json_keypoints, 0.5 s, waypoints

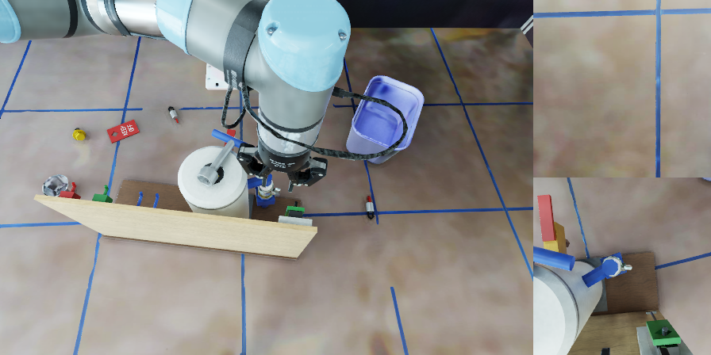R 640 71 343, 0 0 -100, 26 97 0, 44. L 397 859 225, -8 4 -100, -5 -100 -3, 88. Camera 849 21 817, -42 6 -91, 5 100 4
{"right": {"points": [639.7, 70.9, 462.7, 631.3, 39.8, 342.7, 647.8, 102.0, 342.7]}, "left": {"points": [406.8, 854.6, 344.8, 394.5, 805.1, 223.5, 399.7, 913.1, 227.1]}}

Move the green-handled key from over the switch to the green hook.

{"right": {"points": [660.6, 109.8, 442.8, 655.2, 78.1, 322.8, 665.5, 141.4, 322.8]}}
